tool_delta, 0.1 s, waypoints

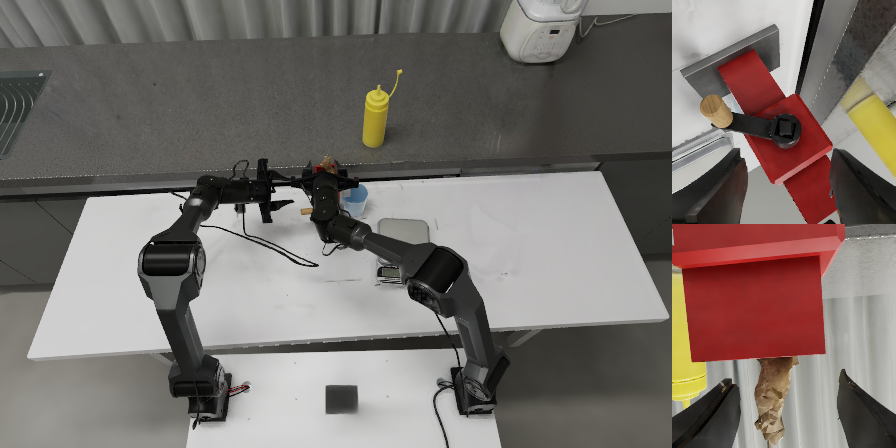R -37 769 649, -7 28 96, -100 -6 -5, 56. L -131 838 623, 72 55 41, -7 -54 84, 47. Camera 983, -1 85 53, 100 1 0

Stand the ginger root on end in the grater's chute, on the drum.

R498500490502501500501 L500500500499500500501
